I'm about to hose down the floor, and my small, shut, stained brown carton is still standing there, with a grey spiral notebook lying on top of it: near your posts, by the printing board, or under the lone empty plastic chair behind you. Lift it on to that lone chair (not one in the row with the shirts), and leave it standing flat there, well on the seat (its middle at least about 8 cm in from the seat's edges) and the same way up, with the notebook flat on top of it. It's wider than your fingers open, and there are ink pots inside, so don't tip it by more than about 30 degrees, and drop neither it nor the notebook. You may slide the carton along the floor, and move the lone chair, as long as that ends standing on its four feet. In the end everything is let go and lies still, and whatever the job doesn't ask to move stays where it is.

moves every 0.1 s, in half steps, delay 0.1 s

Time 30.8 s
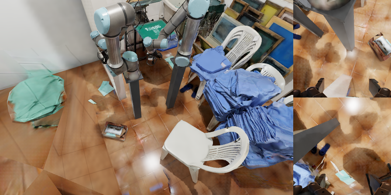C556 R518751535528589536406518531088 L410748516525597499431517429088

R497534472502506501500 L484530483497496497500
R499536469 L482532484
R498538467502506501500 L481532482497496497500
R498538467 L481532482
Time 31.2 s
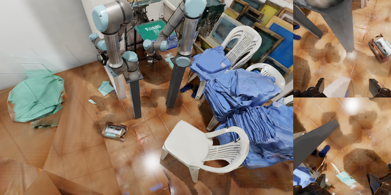C556 R518755532529589536407517533088 L409752514527596498433517428088

R496538468502506501500 L481532482497496497500
R496538468503504503500 L481534482495496497500
R498530474 L485526487
R496530474501504504500 L485526487
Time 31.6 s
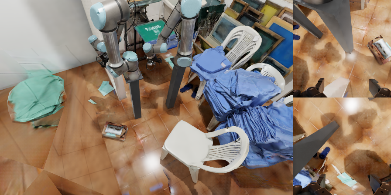C556 R518760528529589536408516535088 L407756512528596497434517427088

R498530474 L484528485498496499500
R499534471501504504500 L484530483
R501536469501504504500 L482534484498496499500
R501538469503506503500 L481534482
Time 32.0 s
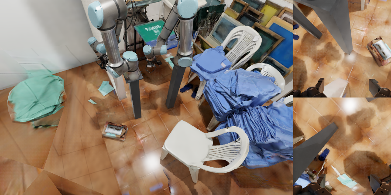C556 R517763525528589536408514536088 L405759510529596496435517426088

R501538469503506503500 L481536482497496497500
R500540467503506503500 L481536482
R498538467501506504500 L481536482497496497500
R498530474 L485528487
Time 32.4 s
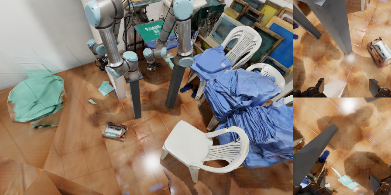C556 R518768522528589536409513539088 L403763508530595495437516425088

R498530474 L485528487498496499500
R498532474501504504500 L484528485
R499534471 L484532483496496499500
R499536469501504506500 L484534483
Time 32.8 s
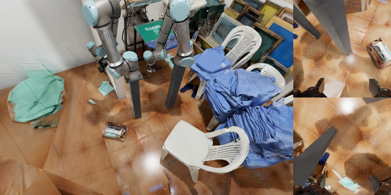C556 R517772518527589536409511540088 L401767506531595495438516423088

R499538469501504506500 L483536481495496497500
R499538469501504506500 L483538481
R499540469501506506500 L481538482
R498540467501506506500 L481538482498496499500
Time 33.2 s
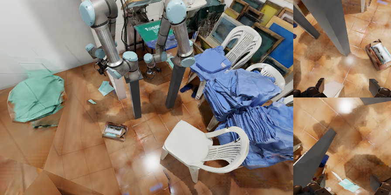C556 R517776515526590536410509542088 L399771504532594494439515422088

R500532475 L484530485
R500530473 L486530485
R500532473501504504500 L486532485498496499500
R499534471501504504500 L484534483
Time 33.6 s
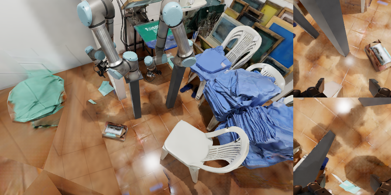C556 R517780512525590536410507544088 L398775502533594493440515421088

R499536471501504506500 L483538481497496497500
R499538469501504506500 L483540481
R499540469501504506500 L483540481498496499500
R501540469499506506500 L483540481496496499500
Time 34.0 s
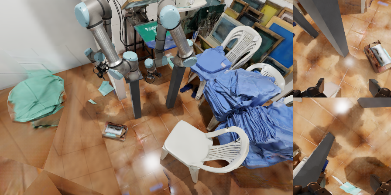C556 R517785508524590536411505546088 L396779500534594493442515420088

R501540469499506506500 L483540481
R500532475499504504500 L486532485
R500532475501504506500 L486532485498498499500
R500532473501504506500 L486534483
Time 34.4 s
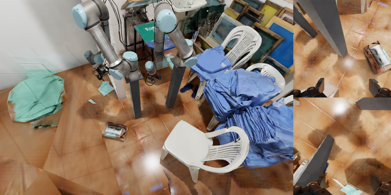C556 R518789505522591535412503547088 L394784498535593492443514419088

R499534471501504506500 L486536483498496499500
R499536469499504506500 L483538481
R499538469499504506500 L483540481498496499500
R499540469499504506500 L483540480
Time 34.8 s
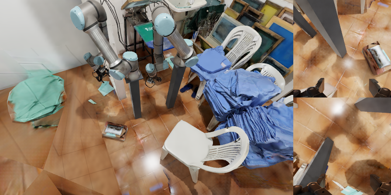C556 R518793502521591536413501549088 L393788496535593491444514418088

R499540469499506506500 L483542480498496499500
R501540469499506506500 L483542480
R500532475499504506500 L488534484
R500532475499504506500 L488534484498496499500
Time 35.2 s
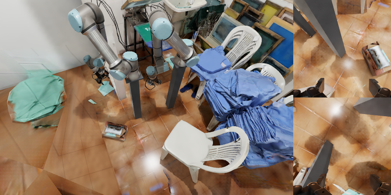C556 R518798498519592535414499551088 L391793493536593491445513417088

R500534475499504506500 L488534484
R500536473499504506500 L486536483
R499538471499506506500 L485540481498496499500
R499540469499506506500 L483542480
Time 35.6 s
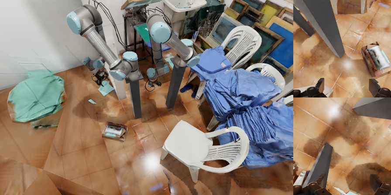C556 R518801495517592535415497552088 L389797491537593491447513416088

R499540469500506508500 L483542480498496499500
R499540469500506508500 L485542479
R499540469500504508500 L485542479498496499500
R498532476499504506500 L488534484
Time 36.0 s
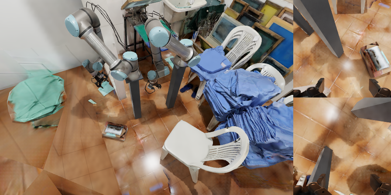C556 R517806492515593534416494554088 L387802489537592491448513416088

R498532476499504506500 L488534484
R498534476499504506500 L488536484498496500500
R500536473499504506500 L486538483
R499540471499504506500 L485540481498496500500
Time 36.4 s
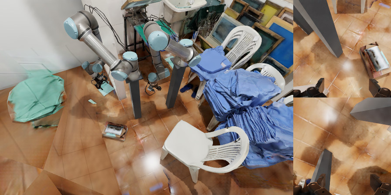C556 R517810489514593534417492556088 L386806487538592491449512415088

R499540471498504507500 L485542479
R499542469498506507500 L485542479498496499500
R499542469498506509500 L485544479
R499542469498506509500 L485544479498496499500
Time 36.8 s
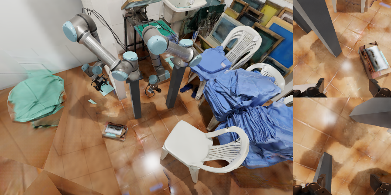C556 R517815485512594533419490558088 L384811485538592490451511414088

R500532475499504506500 L488534484
R501532477499504506500 L488534484
R501534477499504506500 L487536482498496500500
R498538476498504507500 L487538481
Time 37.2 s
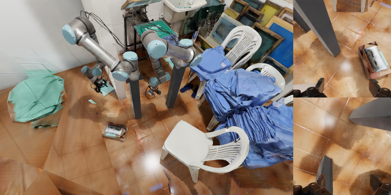C556 R517819482509594532420488559088 L383815483539592490452511413088

R498540474498504507500 L487542481
R497542472498504507500 L485544479498496500500
R499542471498506509500 L485544479
R499542471498506509500 L485544479498496499500
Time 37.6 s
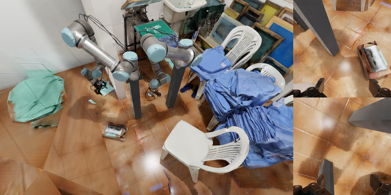C556 R517824479507595532422486561088 L381820480539592490453510412088

R499542471498506509500 L485544479
R499534478498504507500 L488534484
R499534478498504507500 L490534484498496499500
R499534478498504507500 L489536482
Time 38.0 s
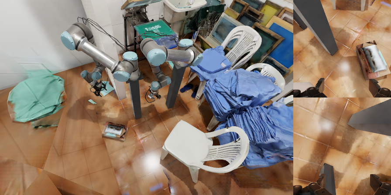C556 R517828476505595531424484563088 L379825478539592490454510412088

R498538476498504507500 L489540482
R498540474498504507500 L489542480498496500500
R500542473498506507500 L487544479
R500542473498506507500 L487544479
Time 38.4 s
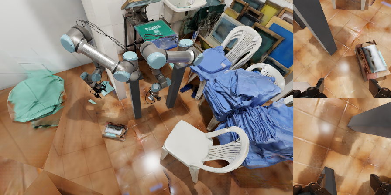C556 R516833473503595530425482564088 L378829476540591490456509411088

R500542473498506507500 L487544479498496500500
R500542473498506509500 L487544479
R499534478498504507500 L490536484
R499534478498504507500 L490536484
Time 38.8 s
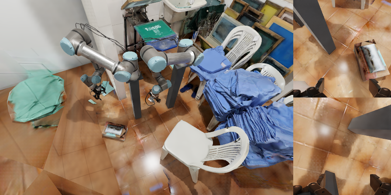C556 R516837470501596529428481566088 L377834474539591490457509410088

R497536480498504507500 L489536482500496500500
R497538478498504507500 L487540481
R498540476496504507500 L487542481
R498542476496504507500 L487544479498496500500
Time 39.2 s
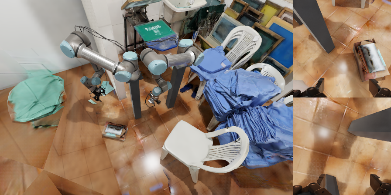C556 R516842468498596528429479568088 L375838472540591490458509410088

R498542476496506507500 L487544479
R498544476496506507500 L487544479498496500500
R498544476496506509500 L487544479
R499534480498504507500 L490536484
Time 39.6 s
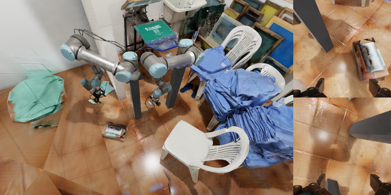C556 R516847465496596526432478570088 L374843469540591490460508409088

R497534480498504507500 L490536484498496500500
R497534480498504507500 L491536482
R497538480498504507500 L489540480
R497540478496504507500 L489542480498496500500
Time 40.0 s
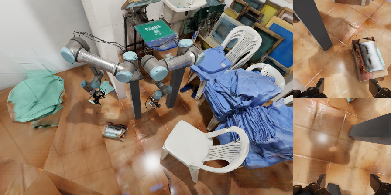C556 R515851463494597525434477571088 L372848467540591491461507408088

R497542478496504507500 L488544478
R497544478496506507500 L488544478
R497544478496506507500 L488544478500496500500
R496544476496506507500 L488544478
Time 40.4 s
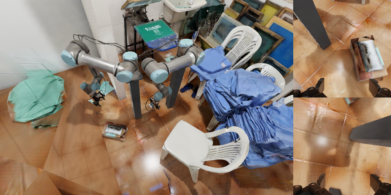C556 R515856460491597524436476573088 L371853465539591491462507408088

R498534482498504507500 L492536483
R498534482498504507500 L492536483498496500500
R498536482496504507500 L491536482
R498538482496504507500 L491540480
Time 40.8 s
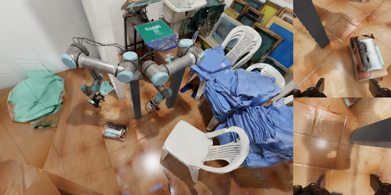C556 R514860458489597523438475574088 L369857463539591491463507407088

R495540481496504507500 L491542480498496500500
R495542479496506507500 L488544478
R495544479494506508500 L488544478
R495544479494506508500 L488544478500496500500
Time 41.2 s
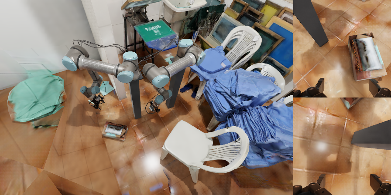C556 R514865455486597521440475576088 L368862460539592491465506407088

R495544479494506508500 L488546478
R498534484495504505500 L492536483
R498534484495504505500 L492536483498496500500
R496536484495504505500 L491536482
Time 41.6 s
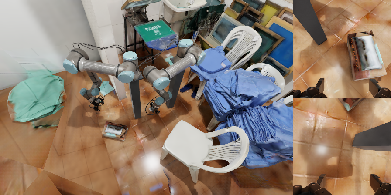C556 R513870453484597519443475578088 L366867458539592492466506406088

R496538483495504505500 L491540480
R496542483493504506500 L491542480499496502500
R495542481493504506500 L490544478
R495544481493506506500 L490544478
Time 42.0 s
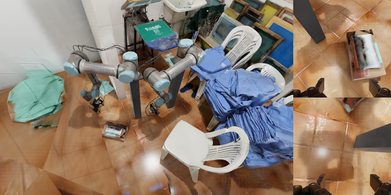C556 R513874451482597517445476580088 L365871456539592491467505406088

R495544481493506506500 L488544478499496502500
R495544481494506508500 L488546478
R496534484495504505500 L492536483
R497534486495504505500 L494536483
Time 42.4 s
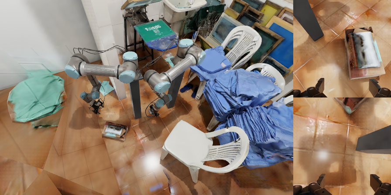C556 R512879449480597515447476582088 L364876453538592492469504405088

R495536487495504505500 L493536481500496500500
R494538485493504506500 L493540479
R492542485493506506500 L490542478
R494542483493506506500 L490544478498496500500
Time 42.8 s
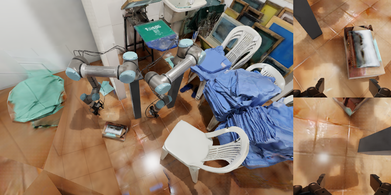C556 R511883447478597513449477583088 L363881451538592492470504405088

R494544483493506506500 L490544478
R494544483491506506500 L490544478499496502500
R494544483491504506500 L490546478
R495534487493504506500 L494536483
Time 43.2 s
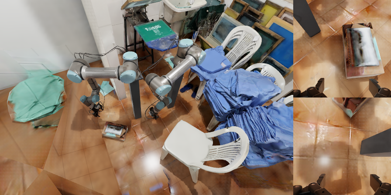C556 R510888445476596511452478585088 L361886449538592492471504404088

R495536487493504506500 L494536483
R495536489493504506500 L493536481500496500500
R493540487493504504500 L493540479
R493542487493504504500 L491542480499496502500
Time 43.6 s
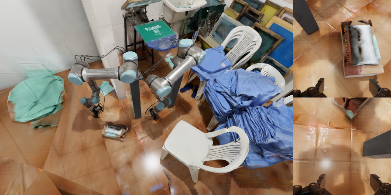C556 R509893444474596509454480586088 L360890447537593493472503404088

R492542485493506504500 L490544478
R490544486491506506500 L490544478
R490544486491506506500 L490546478499496502500
R490544486491506506500 L490546478
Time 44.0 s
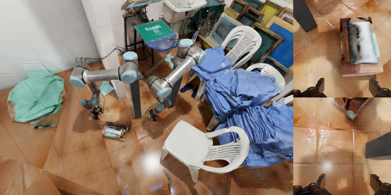C556 R508898442472596506456482588088 L359895444536593493474503404088

R493534489493504504500 L494536483
R495534489493504504500 L494536483
R494536491493504504500 L493536481500498502500
R493538489491504504500 L493540481500496502500
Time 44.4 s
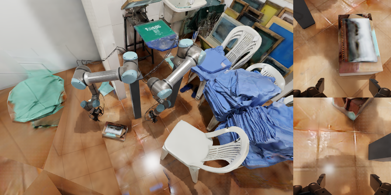C556 R507902440470595504458484589088 L358900442536593493475502403088

R491542490491504504500 L493542479
R491544490491506504500 L492544477
R489544490491506504500 L492544477499496502500
R489544488491506506500 L490544478
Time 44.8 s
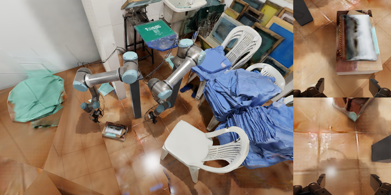C556 R506907439468595501460486591088 L356904439535593494476502403088

R489544488491506506500 L490544478
R492534492493504504500 L494536483
R492532492493504504500 L494534483499498502500
R494530493493504504500 L496532484
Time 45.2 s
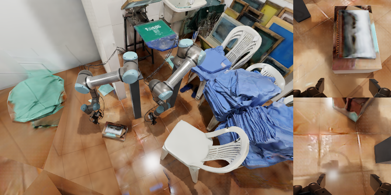C556 R505912438466594498462488592088 L355909437534594493477501403088

R492530494493504504500 L496532484
R492530494493504504500 L496530484500496502500
R492528494493504504500 L496528484
R495526495494504501500 L497526486
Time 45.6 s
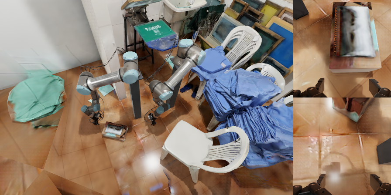C556 R504915437465594496464490593088 L354913435534594493478501402088

R495524495494504501500 L497524488
R495522497 L498524490
R495520497496502501500 L498522490
R497518497 L498520492498498500500
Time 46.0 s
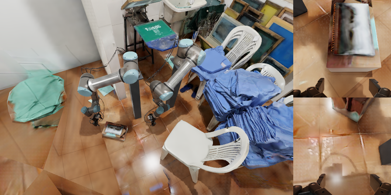C556 R503918436464593494465492594088 L354916434533594494479501402088

R497516497496502501500 L498518492
R498514499 L498516492
R498514499 L500514492
R498512499496502501500 L501512494
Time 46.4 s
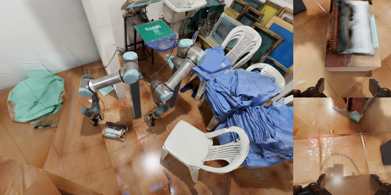C556 R503920436464593493466494594088 L353918433533594494480500402088

R498512499 L501512494
R498510499 L501510494
R498508499 L501510496
R498508499499502502500 L501510496
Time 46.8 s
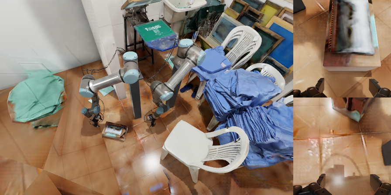C556 R503921435463593492466495594088 L353919432533594493480500402088

R500508500 L501510496500500502500
R500508500 L501510496
R500508500498500500500 L501508496
R500508498 L499508496
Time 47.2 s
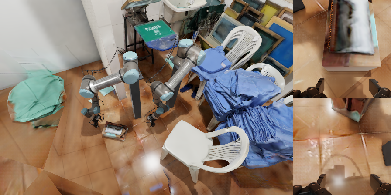C556 R502922435462592492467495594088 L353920432533594494480500402088

R500508498498500500500 L499508496
R498508499 L499510496
R498508499498502500500 L499510496
R500508500 L501508498
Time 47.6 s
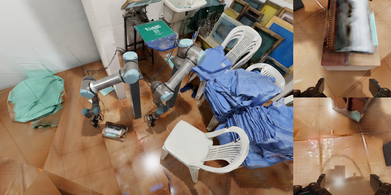C556 R502923435462592491467495594088 L352921431532595494480500402088

R500506500 L501506498
R500504502 L501504498
L502502500
hold
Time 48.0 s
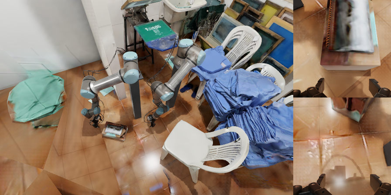C556 R502924435462592491468496595088 L352921431532594494480500402088

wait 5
L501512498
L501524496
L501536494
L501542494
L500546492
L500548492
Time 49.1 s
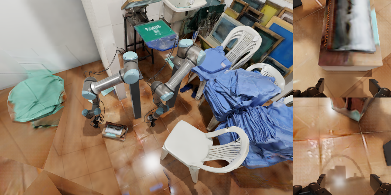C556 R502924435462592491468496595088 L353925430532594494480500402088

L500548492
L501540494500500502500
L501540494
L501540494
